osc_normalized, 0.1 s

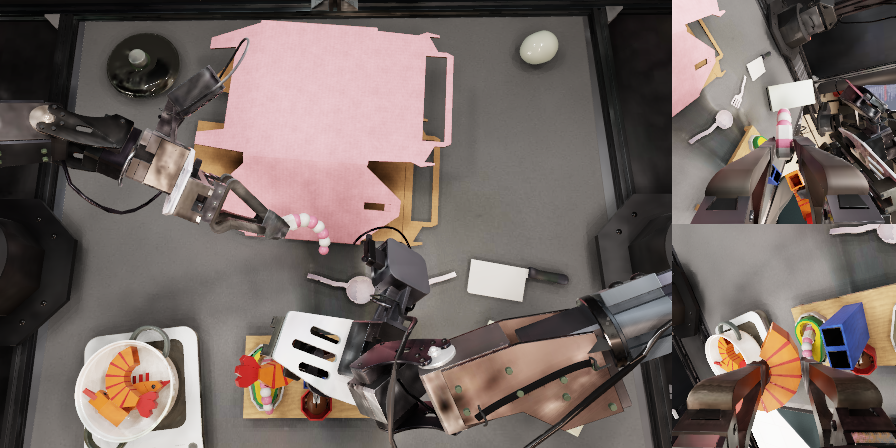R -115 39 176, 10 54 -84, -30 -79 -54, 24. L 12 60 211, -28 -85 -44, -41 -30 86, 14. Camera -107 -8 698, 24 1 -97, -1 -100 -1

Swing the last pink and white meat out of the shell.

[-0.001, 0.058, 0.007, 0.010, -0.071, 0.085, 1.00, 0.027, -0.002, 0.004, -0.037, -0.094, -0.016, 1.00]
